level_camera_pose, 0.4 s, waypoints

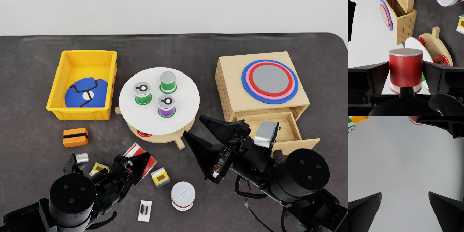R 39 440 235, -82 -9 57, -45 -53 -72, 70. L -71 532 203, 58 40 71, -46 88 -12, 49. Camera 734, -1 86 51, 100 1 0
R510610309418491557455447428070 L482633301558540571454588488049

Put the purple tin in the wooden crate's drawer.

R505600319421508561443451434076 L474634297556536574438578510005
